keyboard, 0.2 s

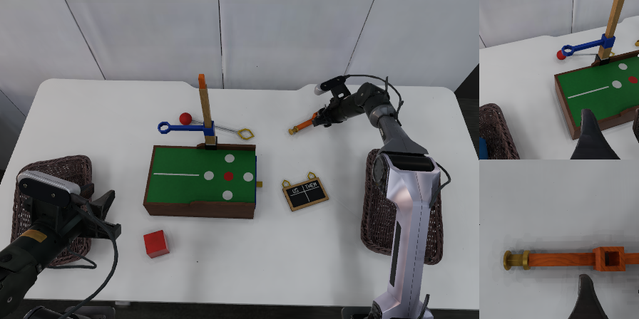R 263 835 606, -28 88 38, 86 5 51, 43. L -250 565 238, 26 53 81, 95 0 -31, 35. Camera 884, 1 88 48, 100 -1 0

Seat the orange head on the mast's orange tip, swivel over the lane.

R> a2 f5 w2 L> x1
